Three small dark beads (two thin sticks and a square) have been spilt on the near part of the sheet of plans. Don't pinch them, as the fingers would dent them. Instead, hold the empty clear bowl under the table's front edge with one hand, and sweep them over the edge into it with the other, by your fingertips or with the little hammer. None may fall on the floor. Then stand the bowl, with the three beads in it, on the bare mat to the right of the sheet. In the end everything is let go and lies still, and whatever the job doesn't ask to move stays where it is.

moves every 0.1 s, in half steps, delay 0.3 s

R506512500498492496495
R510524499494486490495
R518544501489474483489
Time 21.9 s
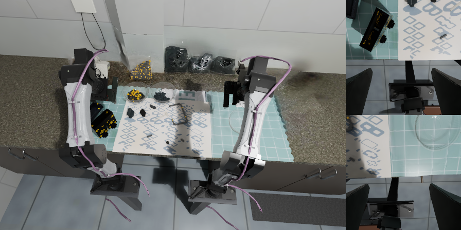C556 R571661367505587549600499492087 L432662375504588547600500493087

R528556499487464477491
R532566496487458473486
R536566492486454469491
R537564488486452467486
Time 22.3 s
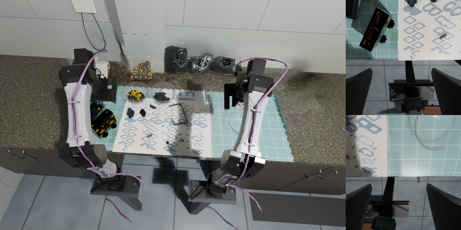C556 R572667368504589545600495499077 L432662375504588547600500493087

R539560488488452465491
R541562488488452465486
R541566488486452467491
R531540488491464474495
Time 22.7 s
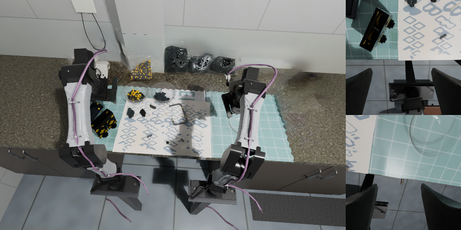C556 R577680369506592538596485522060 L432662375504588547600500493087

R531542488491466474500
R534548494493464472500
R529542489491470478500
R529544487489470479500
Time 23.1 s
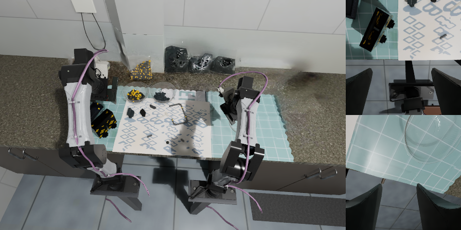C556 R581692369510594533587475544050 L432662375504588547600500493087

R530542495493472478500
R528546491491472478500
R521530489493478482500
R520524491493482486500
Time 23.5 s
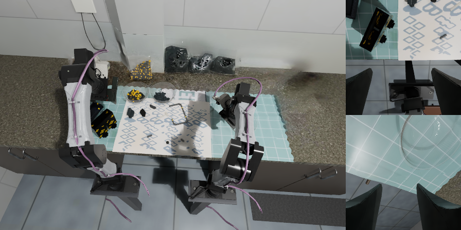C556 R585701369514594531576469557050 L432662375504588547600500493087

R520520495495484486500
R518522495495486488500
R516522493496488490500
R516520491496490490500
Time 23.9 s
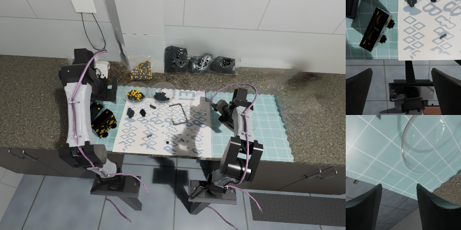C556 R587708368518594530567467567050 L432662375504588547600500493087

R516518491496492492500
R514518491494492492500
R514518493496492492500
R512516493496494494500
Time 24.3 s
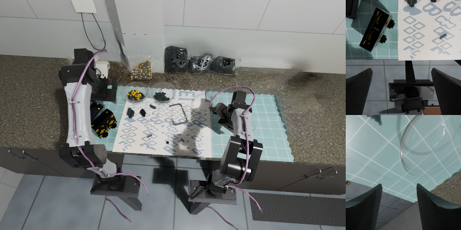C556 R588711369519594530561465571050 L432662375504588547600500493087

R510514494496496496500
R510508494
R510508494
R508508494
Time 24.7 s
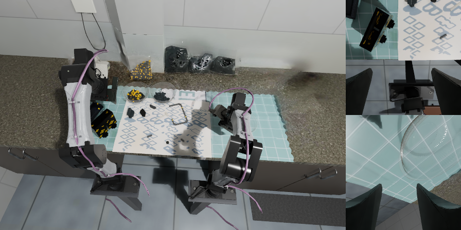C556 R589713368521593530558464573050 L432662375504588547600500493087

R508508494
R506506494
R504504496
hold
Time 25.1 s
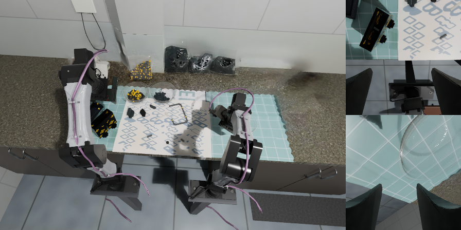C556 R589713368521593529557464574050 L432662375504588547600500493087

hold
hold
hold
R504516510500500500493
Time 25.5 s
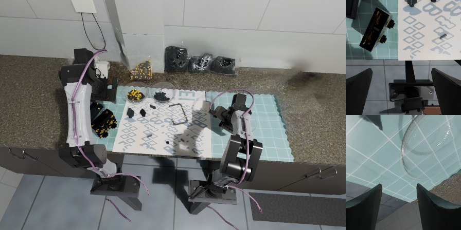C556 R590714368521593528557464574050 L432662375504588547600500493087

R511532519500500500493
R513548519498500500492
R511550513
R506538510
R504530508
R504526508
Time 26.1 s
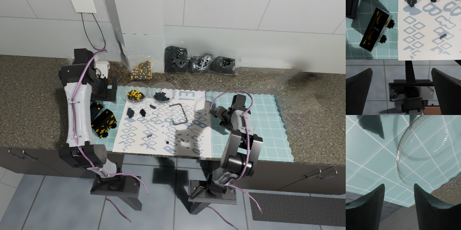C556 R592719371522593529557463574041 L432662375504588547600500493087

R504524506
R504520504
R502518504498500502494
R502518504498500502494
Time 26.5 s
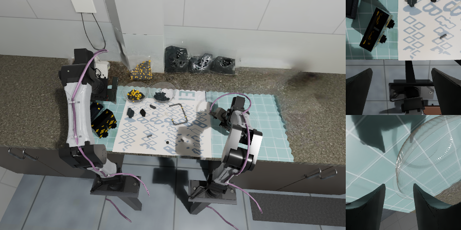C556 R593725373522593529557463574040 L432662375504588547600500493087

R500518504
R500518506
R500512504
R498506502
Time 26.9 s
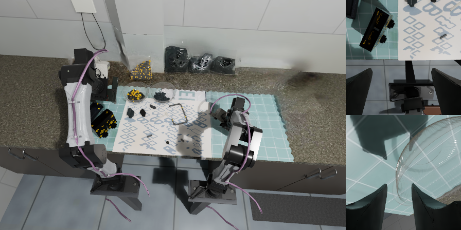C556 R594728373522593528557464574035 L432662375504588547600500493087

hold
hold
hold
R498502500500498500465
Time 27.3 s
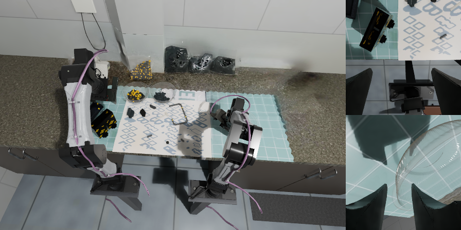C556 R595729374522593528557465574035 L432662375504588547600500493087

R498502500500498500465
R498500500500498500485
R498502500500500500492
R498502500500500500492
R498500500500500500492
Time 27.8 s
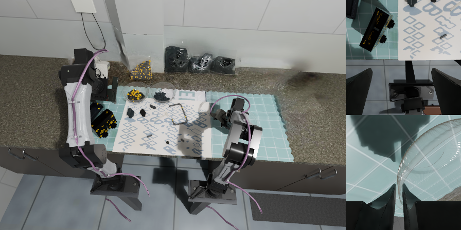C556 R595729374523593528557464574009 L432662375504588547600500493087

R498500498
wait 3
R496478496
R494454494
R483428489
R476406493508498498492
R474396507516498495492
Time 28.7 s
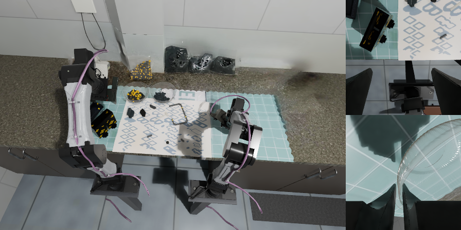C556 R594729373522594527557465575009 L432662375504588547600500493087

R464398508522494495492
R456410496520490495492
R445422481518488497492
R461446486514492497492
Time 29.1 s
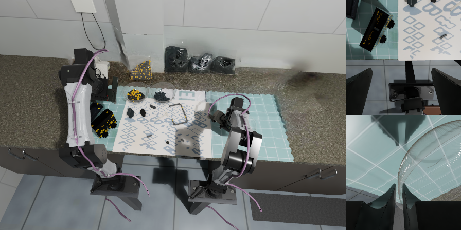C556 R589722366519596521556472578009 L432662375504588547600500493087

R457462474510492498492
R448468463506488500492
R437464451506486500492
R456464470510490499492
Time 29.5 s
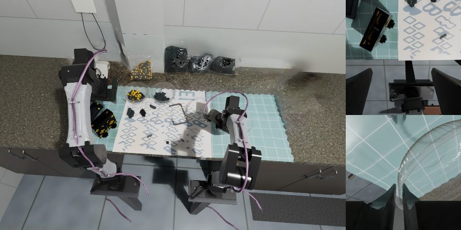C556 R582712363519594528549466580009 L432662375504588547600500493087

R456472470510490499492
R448478461506488498492
R437478449506484500492
R456476466508490500492
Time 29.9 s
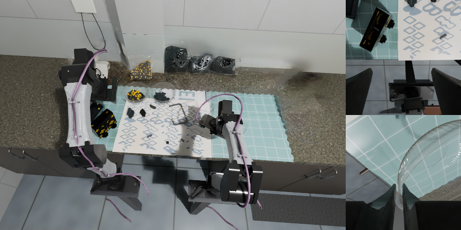C556 R573709356515594530542467584009 L432662375504588547600500493087

R458482466508490500492
R450488458508488500492
R439490447506484500492
R458486464508492502492
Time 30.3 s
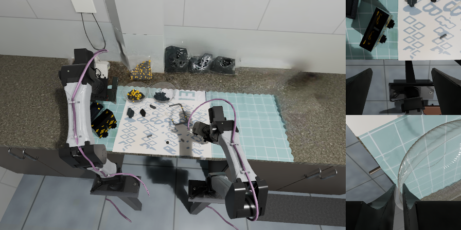C556 R563707348512594531532467589009 L432662375504588547600500493087

R460490466508494502492
R454492458508490502492
R441494449508486502492
R458492466510494503492
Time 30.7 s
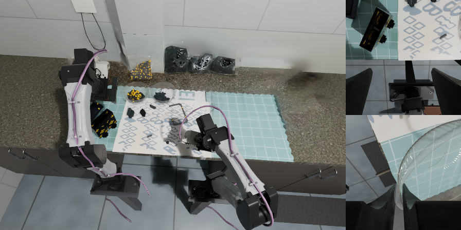C556 R554707341508594532520467592009 L432662375504588547600500493087

R460494466508498504492 L506510504498504502491
R454494458508494504492 L512520505496508504491
R441496451508488504492 L514530507494512506495
R458496466508498506492 L512524505496510506500
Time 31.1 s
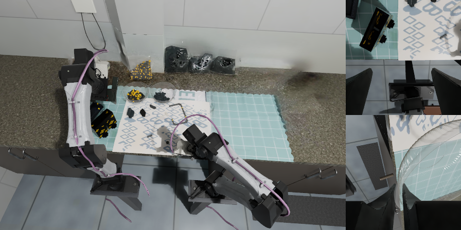C556 R545707333505594533506467594009 L432662374504588547600500493085

R458498466506500506492 L516530509494514508485
R452498460506494504492 L523540513493520510484
R438500453506486504492 L529552515491524512491
R452496468506494508492 L519544511493518510500
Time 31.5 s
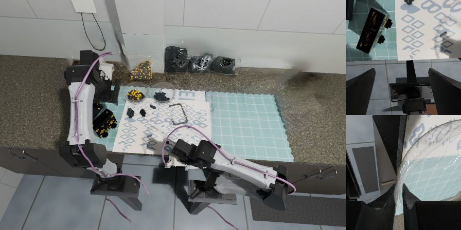C556 R536708325500594534494466594009 L435666376504589544599501488075

R448492469506494510492 L519546511491520512484
R434490465507490512492 L521552515491522512483
R420492456505482512492 L529562519489526515490
R432486469503490514492 L521550513489520513500
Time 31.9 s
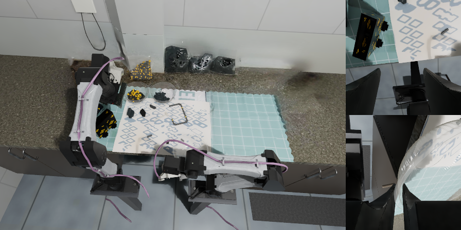C556 R529710318500594534482467593009 L439673377505591541597504478060

R432494469503488516492 L521550511489520513484
R426504464503484514492 L523552515491524512484
R418512456503476512492 L531562516489528515491
R440502471502486510492 L521548511489520513500
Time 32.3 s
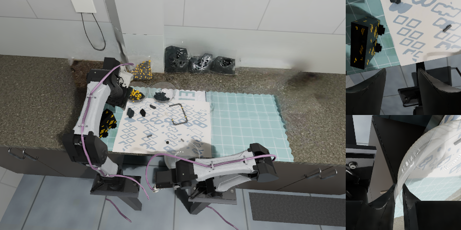C556 R521713312497594534472466590009 L444681380505593535594508466043

R451516478503488512492 L521550511489520513484
R453534482501488512492 L523554515491522512484
R459556480502484508492 L531568516489528515490
R484544491504488498492 L521554511489520513500
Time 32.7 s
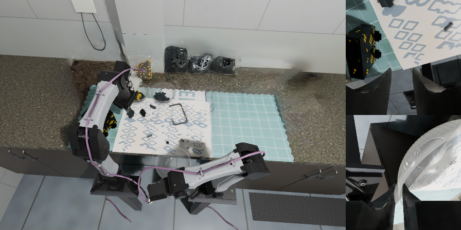C556 R512718306491594533462466586009 L448688382504595530588511455027

R492548496504488498492 L521556511491520512485
R490558499504490502492 L525558515491522512486
R496574500504490500492 L533572514489528515500
R502552502504492496492 L522560509489522513500
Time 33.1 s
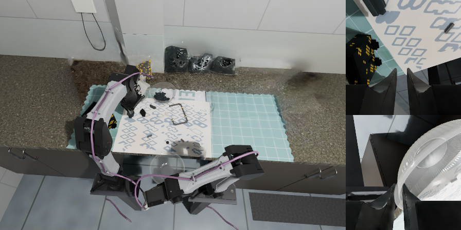C556 R507727303486594532459465584009 L453697384502597525582513444009

R502552504504492498492 L520560509489522513500
R494560500502492502492 L525562515491522512500
R500574502504492500492 L533578516489526515500
R504552504504492496492 L522564507489520513500
